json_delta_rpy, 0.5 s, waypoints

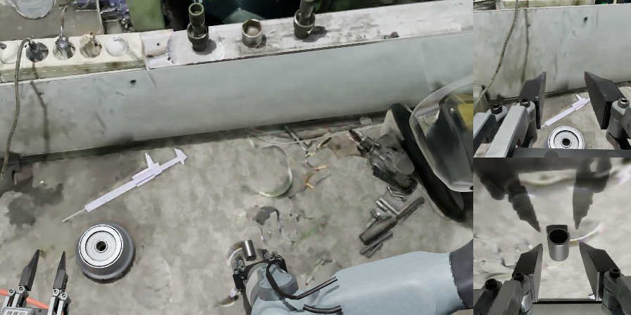R 355 -1 27, 52 6 -85, -10 99 1, 36. L 349 299 289, 94 -26 -21, -27 -96 1, 36. Camera 111 70 1201, 35 -7 -93, -19 -98 0

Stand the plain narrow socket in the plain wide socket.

{"right": {"position": {"x": 5.6, "y": -0.9, "z": -11.9}, "rotation": {"roll": -0.6, "pitch": 0.5, "yaw": 0.0}, "grip": 0.31}, "left": {"position": {"x": -0.2, "y": 0.0, "z": -0.1}, "rotation": {"roll": 0.2, "pitch": 0.4, "yaw": 0.1}}}
